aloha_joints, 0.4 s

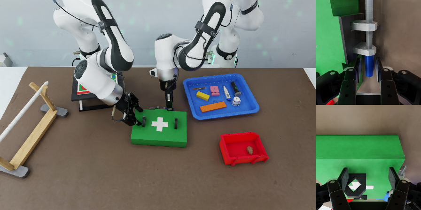R joints 13 12 10 -125 49 144 81, 518 -90 63, 4 54 -84, -100 8 0, 69. L joints -28 12 -21 -129 50 146 8, 451 50 26, 41 11 -91, -91 8 -40, 27. Camera 1034 -25 847, -60 1 -80, 1 100 1
[-0.497, 0.218, -0.363, -2.257, 0.872, 2.549, 0.144, 0.31, 0.233, 0.209, 0.182, -2.189, 0.849, 2.510, 1.412, 0.79]

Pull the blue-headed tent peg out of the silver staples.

[-0.493, 0.198, -0.369, -2.272, 0.869, 2.547, 0.144, 0.31, 0.234, 0.231, 0.184, -2.188, 0.851, 2.524, 1.397, 0.79]
